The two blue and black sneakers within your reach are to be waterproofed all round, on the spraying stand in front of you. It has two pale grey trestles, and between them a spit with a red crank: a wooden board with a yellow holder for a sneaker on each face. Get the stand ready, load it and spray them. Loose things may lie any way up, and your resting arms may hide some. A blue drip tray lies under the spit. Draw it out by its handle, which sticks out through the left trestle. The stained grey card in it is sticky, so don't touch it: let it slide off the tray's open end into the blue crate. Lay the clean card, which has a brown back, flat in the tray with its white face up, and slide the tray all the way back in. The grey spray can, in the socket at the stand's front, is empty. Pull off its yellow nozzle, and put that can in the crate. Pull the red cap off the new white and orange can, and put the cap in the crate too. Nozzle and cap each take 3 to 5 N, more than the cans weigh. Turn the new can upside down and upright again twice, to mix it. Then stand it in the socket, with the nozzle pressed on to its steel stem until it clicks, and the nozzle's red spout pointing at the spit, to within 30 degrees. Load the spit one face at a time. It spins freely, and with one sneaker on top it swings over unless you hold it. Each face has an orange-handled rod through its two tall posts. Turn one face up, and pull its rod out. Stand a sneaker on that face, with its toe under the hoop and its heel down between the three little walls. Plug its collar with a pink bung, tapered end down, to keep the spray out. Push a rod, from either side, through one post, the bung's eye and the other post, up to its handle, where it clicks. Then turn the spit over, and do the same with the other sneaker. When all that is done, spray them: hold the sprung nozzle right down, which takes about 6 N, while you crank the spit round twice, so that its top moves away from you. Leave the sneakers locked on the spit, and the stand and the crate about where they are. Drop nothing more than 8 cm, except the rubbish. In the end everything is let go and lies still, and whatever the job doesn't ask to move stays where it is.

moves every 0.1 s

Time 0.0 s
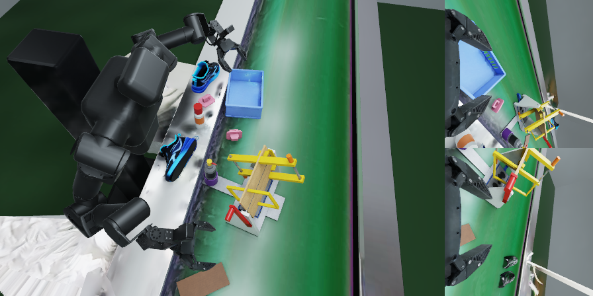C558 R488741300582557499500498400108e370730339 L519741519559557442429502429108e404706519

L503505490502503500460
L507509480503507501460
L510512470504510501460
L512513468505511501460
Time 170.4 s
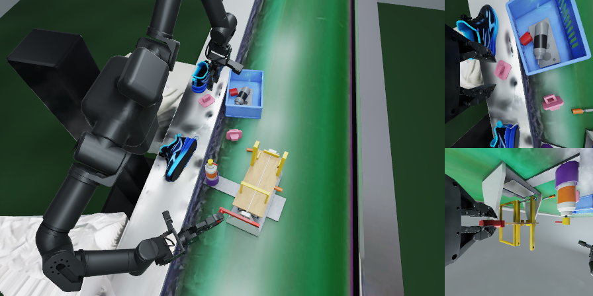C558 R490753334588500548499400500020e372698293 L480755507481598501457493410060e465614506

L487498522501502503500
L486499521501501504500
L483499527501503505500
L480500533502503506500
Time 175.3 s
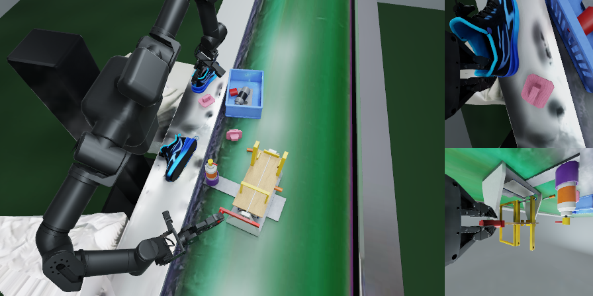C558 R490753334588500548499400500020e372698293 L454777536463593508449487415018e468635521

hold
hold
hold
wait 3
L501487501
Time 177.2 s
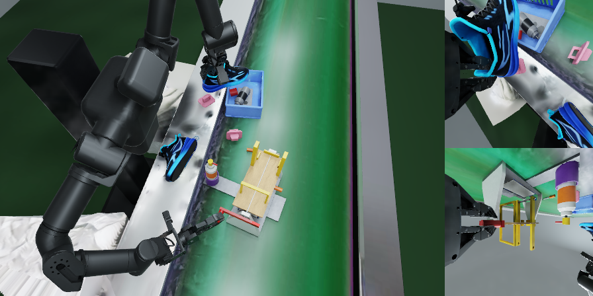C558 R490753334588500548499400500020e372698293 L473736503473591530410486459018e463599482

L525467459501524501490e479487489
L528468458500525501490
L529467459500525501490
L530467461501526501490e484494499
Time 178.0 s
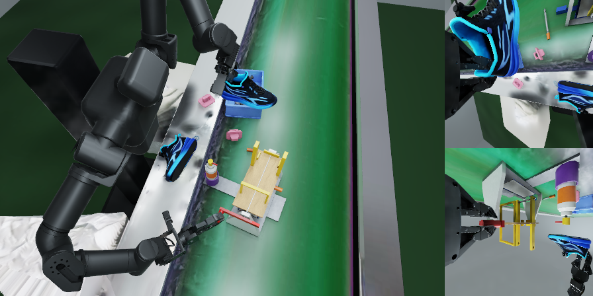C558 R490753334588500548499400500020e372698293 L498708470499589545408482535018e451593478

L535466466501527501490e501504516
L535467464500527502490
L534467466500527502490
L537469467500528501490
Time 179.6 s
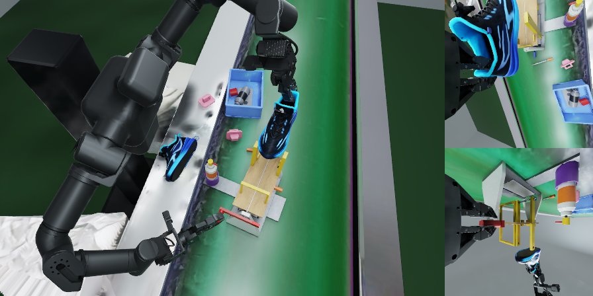C558 R490753334588500548499400500020e372698293 L556683418543590506543474587018e486613473

L484513464
L485511471
L488509478502501499490
L494505489
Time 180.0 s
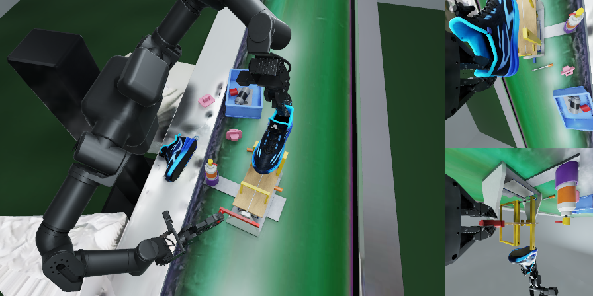C558 R490753334588500548499400500020e372698293 L550687406543590507544473586018e486613467

L497501496e503503498
Le503504501
hold
L501498501
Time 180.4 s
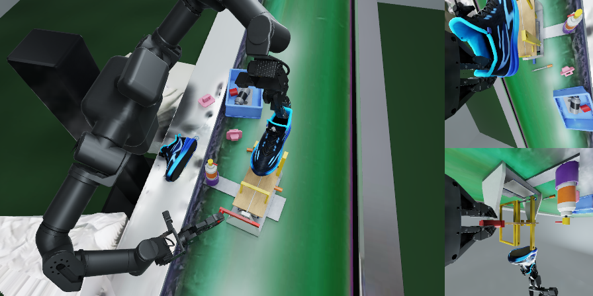C558 R490753334588500548499400500020e372698293 L550688406543590507544472585018e487613467

L501498502
L501498502
L501498502
L501498502
L501498502
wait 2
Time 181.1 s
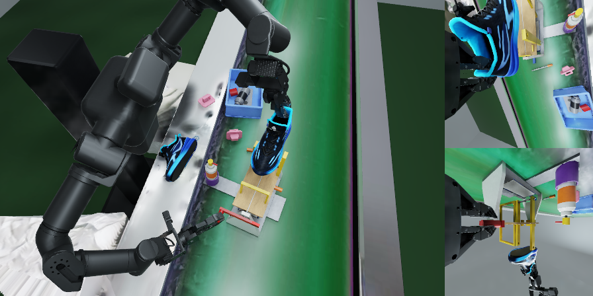C558 R490753334588500548499400500020e372698293 L550688406543590507544472585018e487613467

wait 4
L500502499
L499504499500499500490
L498506500
L499507501501499500490
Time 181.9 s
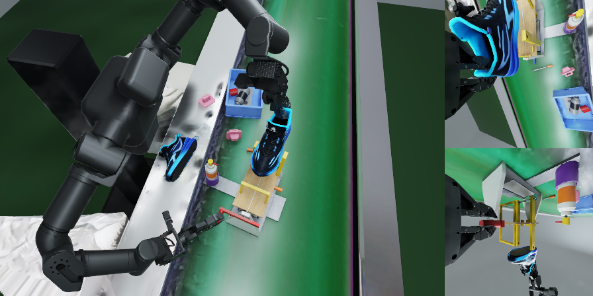C558 R490753334588500548499400500020e372698293 L550688406544590508543472586018e487613467

L500507502
L500507501
L500508501e505507504
L501508502e506507505
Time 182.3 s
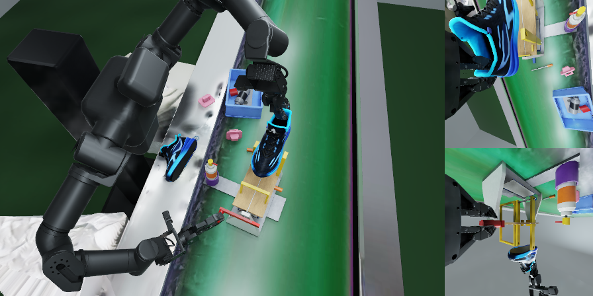C558 R490753334588500548499400500020e372698293 L550691406544589509542471586018e488614468

L500508501
L500506501
L501506501
L501507501
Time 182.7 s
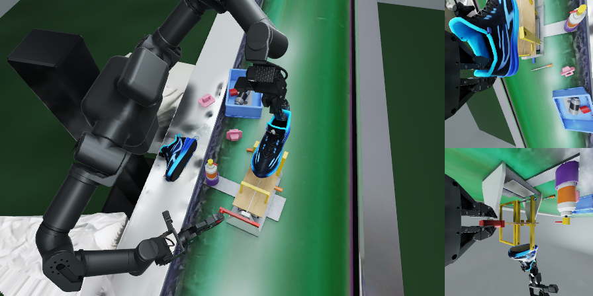C558 R490753334588500548499400500020e372698293 L550693407544589509542471586018e489616468

L500505501
L500503501
hold
hold
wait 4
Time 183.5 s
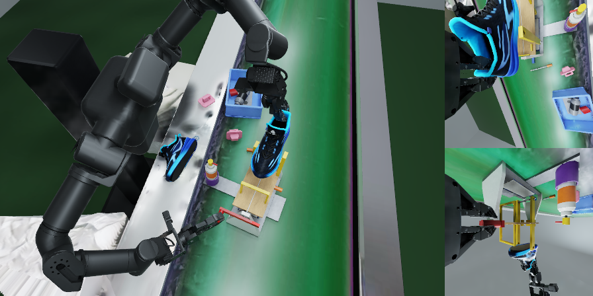C558 R490753334588500548499400500020e372698293 L550694407544590508542471586018e489616469

hold
L502511502500499500490
L503521504
L501530506
L500532504500500500490
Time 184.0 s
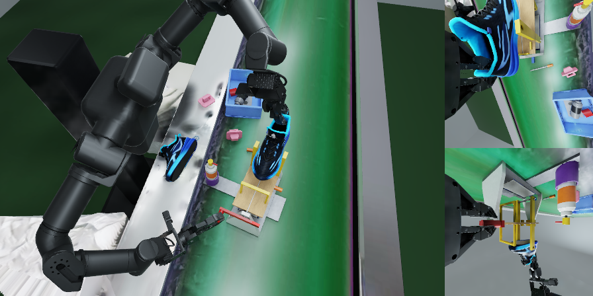C558 R490753334588500548499400500020e372698293 L552702408544589509541471586018e491619470

L499533502
L498533500
L497532497
L496532495
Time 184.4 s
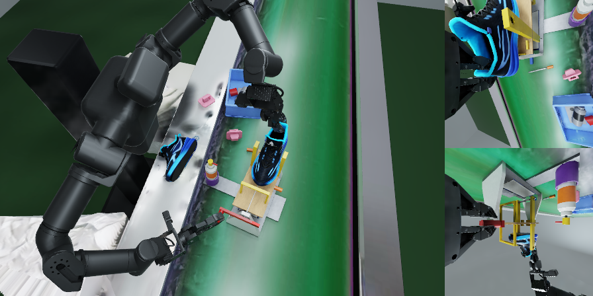C558 R490753334588500548499400500020e372698293 L552715408545589508541471587018e494624470

L492526487
L488521481
L487516476500501501490
L487514475e507512486
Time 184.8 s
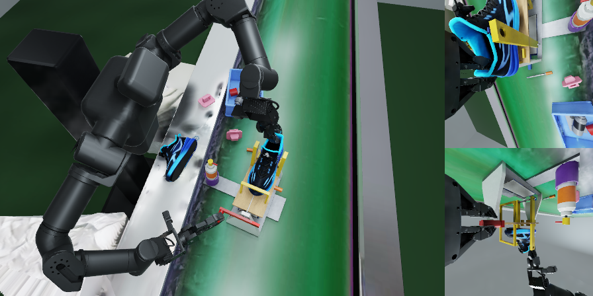C558 R490753334588500548499400500020e372698293 L548723400544589508541472587018e497627465

L492507484e506510494
L493506486
L494506486499500499490
L494505488
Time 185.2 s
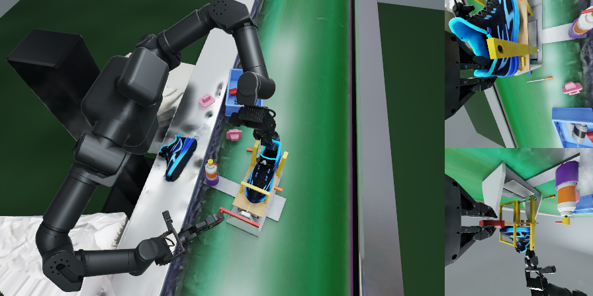C558 R490753334588500548499400500020e372698293 L545726395544589507541473587018e499631461

L494505491
L495505490500500501490
L496504491e505511498
L499505496498500501490e506513506
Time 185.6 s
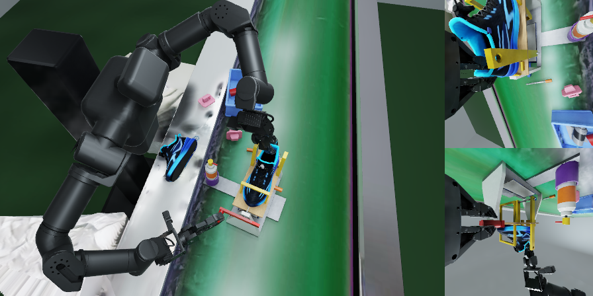C558 R490753334588500548499400500020e372698293 L544728392543590507541473587018e500633460

L499507499496500502490
L499506500497500502490
L499503499
L500503499498500500490
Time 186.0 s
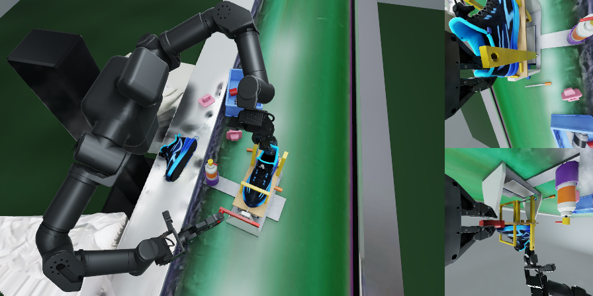C558 R490753334588500548499400500020e372698293 L544730392542591504542477588018e501635463

L500504499497500501490
L499505500497500502490
L499504500
L499502500
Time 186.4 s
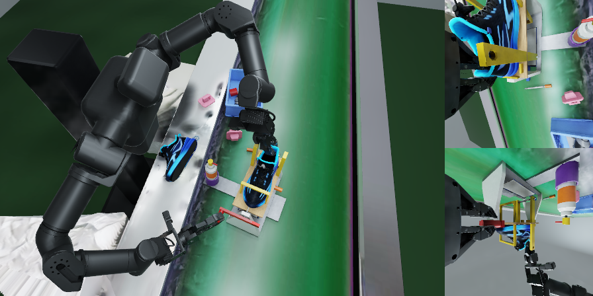C558 R490753334588500548499400500020e372698293 L544731392540591501542480589018e501637464

Le502505504
Le502505504
hold
hold
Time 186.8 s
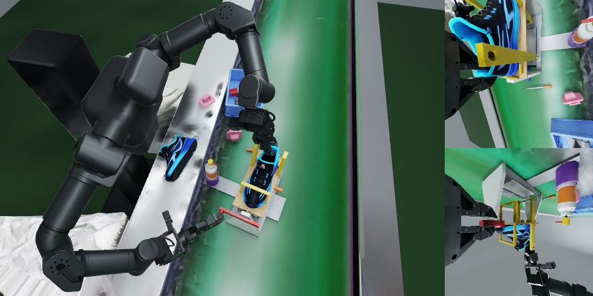C558 R490753334588500548499400500020e372698293 L544732392540591501542481589018e502638465

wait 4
L500500500500501500533
L500500500500501500533
L500500500499500500528
L501500501500500500511
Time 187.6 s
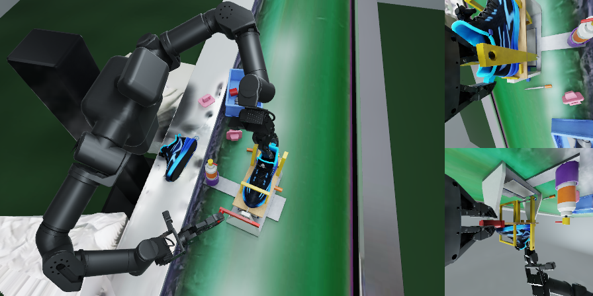C558 R490753334588500548499400500020e372698293 L544731392540591501542481589048e502638465

L500501501
hold
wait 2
L494489500
L489478500
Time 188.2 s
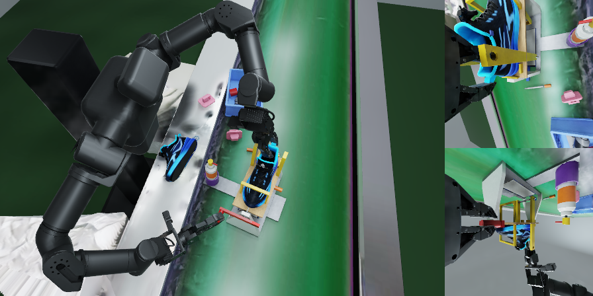C558 R490753334588500548499400500020e372698293 L542729392540592501542480588049e501636466

L485464499
L483457499
L500455503498497501491
L517457509498495503491
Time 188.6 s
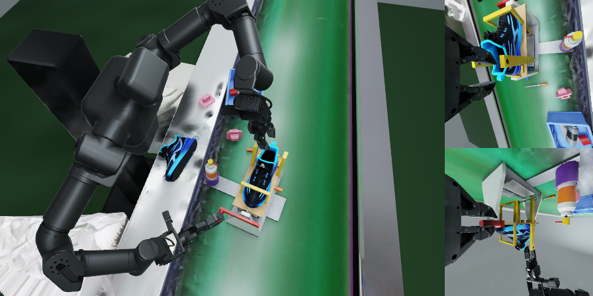C558 R490753334588500548499400500020e372698293 L539713393538592501541482589045e498630469

L522473523497491506493
L516490531496489508500
L511500532498490507500
L501506530498491506500
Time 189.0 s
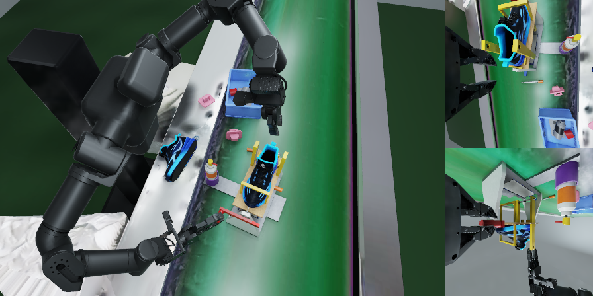C558 R490753334588500548499400500020e372698293 L545708402530595502532488594041e497629474

L491511531498491507500
L488514535498491508500
L492509522499495505500
L491510522499494504500
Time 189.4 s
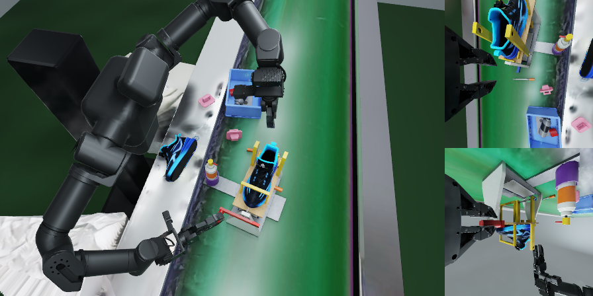C558 R490753334588500548499400500020e372698293 L541712414521598502522494597041e495632486

L487512526498493506500
L485515534498492507500
L490510522499495504500
L489510521499495504500
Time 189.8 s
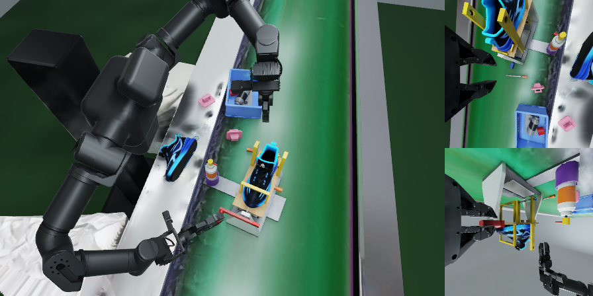C558 R490753334588500548499400500020e372698293 L537717425514599501513497599041e492635495

L486512526498493506500
L484515532498491507500
L489510521499494505500
L489510520499495505500
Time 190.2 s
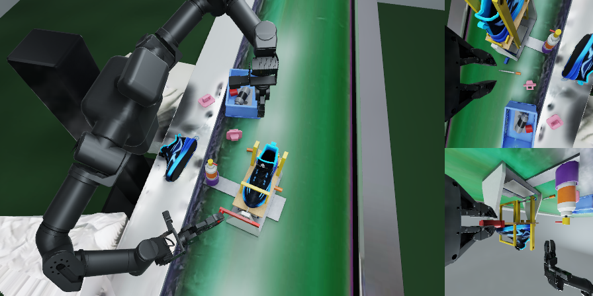C558 R490753334588500548499400500020e372698293 L532721434506600500504500600041e488639504

L486512526498494506500
L483515532498492507500
L488510520499495504500
L489510520498495504500
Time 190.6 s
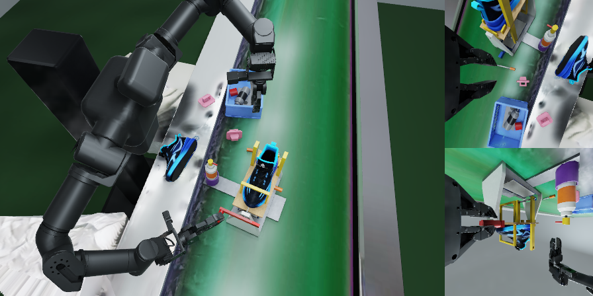C558 R490753334588500548499400500020e372698293 L528726444499600497495503600041e484644512

L486512526498493506500
L484516532498491507500
L488510519499495505500
L488510519499495505500
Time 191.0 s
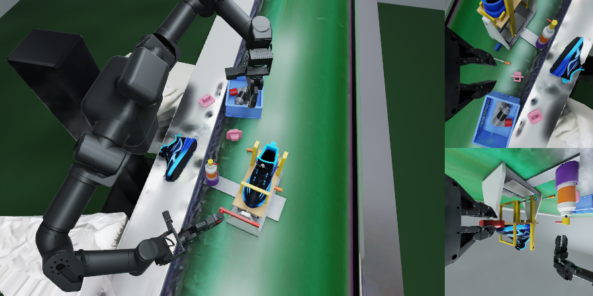C558 R490753334588500548499400500020e372698293 L523731454492600495486504599041e478650519

L485512524498494505500
L482516530497492506500
L488510519498495504500
L488510519499496504500
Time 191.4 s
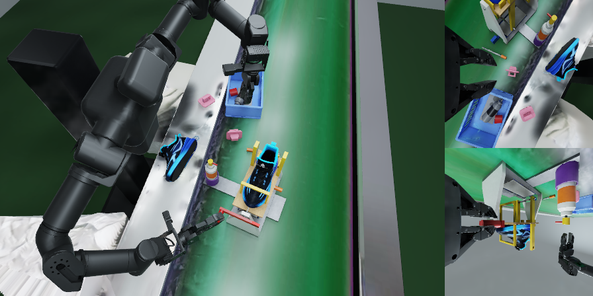C558 R490753334588500548499400500020e372698293 L518735463486599491478505597041e471656525

L485513525499494505500
L482517529498492506500
L488511518498495504500
L488511518499495504500
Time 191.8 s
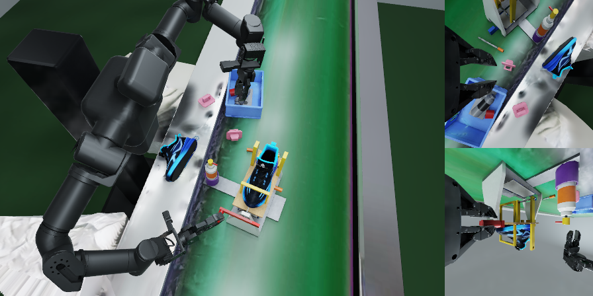C558 R490753334588500548499400500020e372698293 L512740473480597488470506595041e463663530

L483514524499494505500
L479517528498493506500
L486512517498496504500
L486512517499496504500
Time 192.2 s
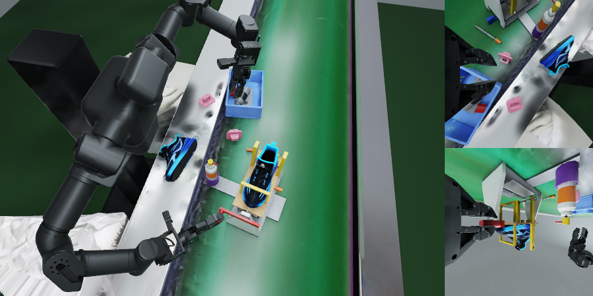C558 R490753334588500548499400500020e372698293 L506745481475596485463505593041e456669533

L482515522499495504500
L478518527498493505500
L485512517499495504500
L486512516499496504500
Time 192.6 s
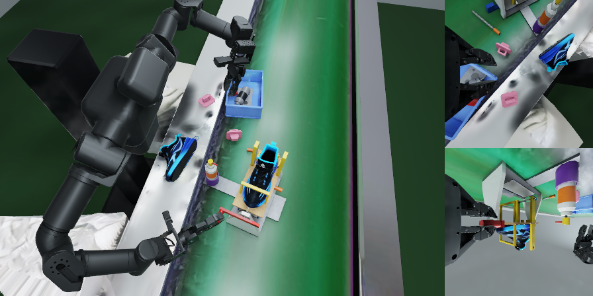C558 R490753334588500548499400500020e372698293 L500751490472594481456505590041e448674535

L481515520499495504500
L476519525498493505500
L485512516499496503500e490500502
L485511517499496504500e493497502
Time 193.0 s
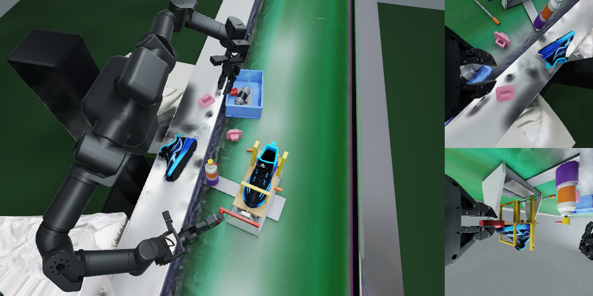C558 R490753334588500548499400500020e372698293 L493756497468592477450504587041e442677535

L481514521499496504500
L476519525499494505500
L484513516499496504500
L486511515499496504500
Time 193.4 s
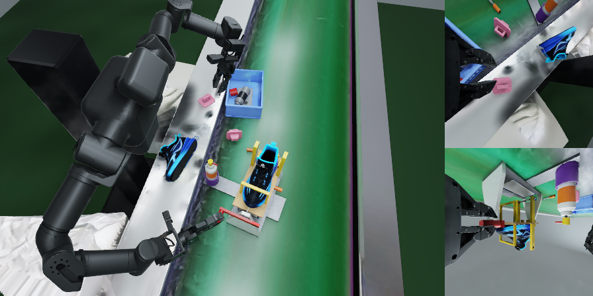C558 R490753334588500548499400500020e372698293 L486762505465590475445502584041e439678536

L485511515499496503500
L484512516499495503500
L486510513499496503500e499497501
L489509511499497503500e502496501
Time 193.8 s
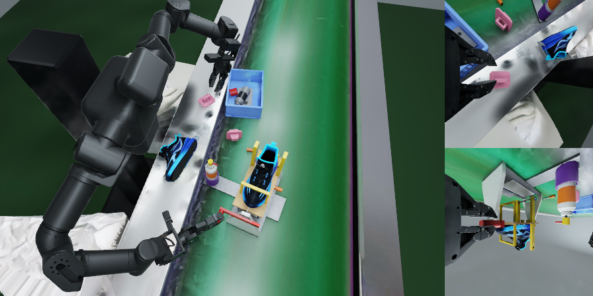C558 R490753334588500548499400500020e372698293 L481765511463588471441502580041e438678536

L493505507
L494504505
L495503505500499501500
L495504505
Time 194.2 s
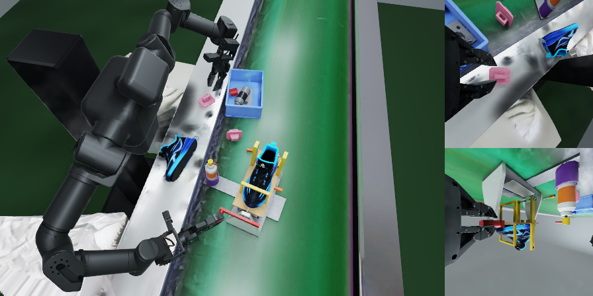C558 R490753334588500548499400500020e372698293 L479767513462588471440500580041e438678536

L495504504
L495504504499499501500
L496503503
L496503503500499501500
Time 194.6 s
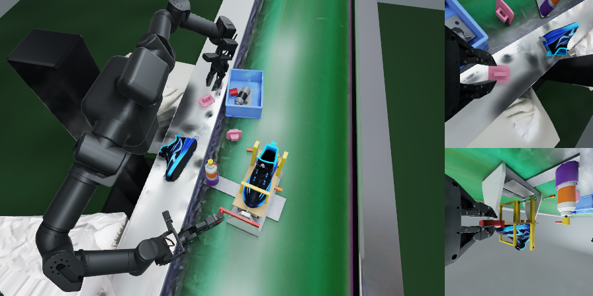C558 R490753334588500548499400500020e372698293 L478768515461587470439500579041e438678536

L497502502
L498501502
hold
hold
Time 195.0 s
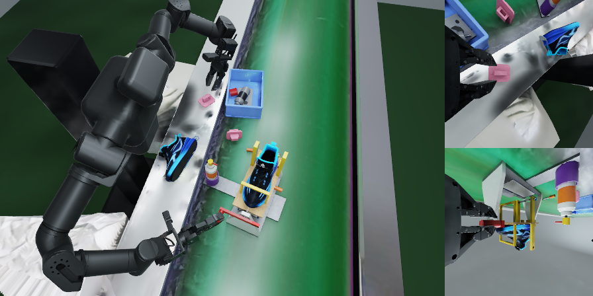C558 R490753334588500548499400500020e372698293 L477769516461587470439500579041e438678536

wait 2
L495512496499499500500
L491522493
L491516496
L494513495
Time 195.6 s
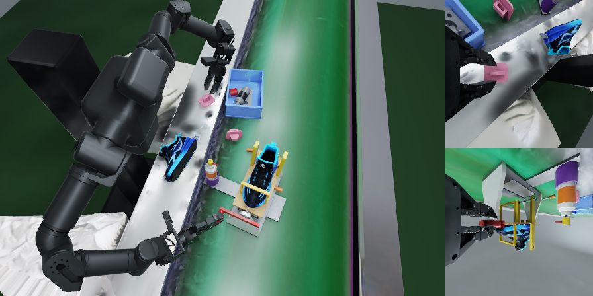C558 R490753334588500548499400500020e372698293 L475775514461587469438501578041e438680535

L494515494
L493515494
L495511495
L497507497
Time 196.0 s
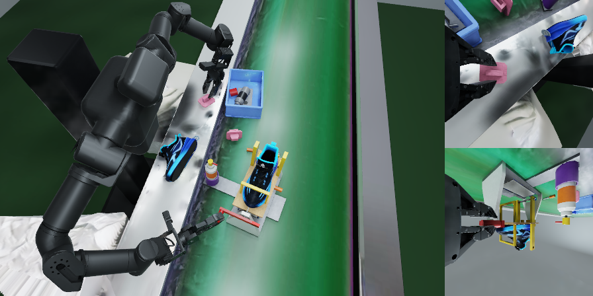C558 R490753334588500548499400500020e372698293 L472780512461587469438500578041e438681535

L498506497
L498506497
L497505497
L498505497
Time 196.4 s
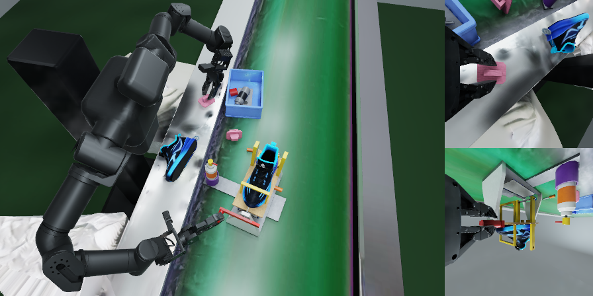C558 R490753334588500548499400500020e372698293 L471782511461587469438500578041e438682535

L498505497
L498505498
L498505498
L499503498
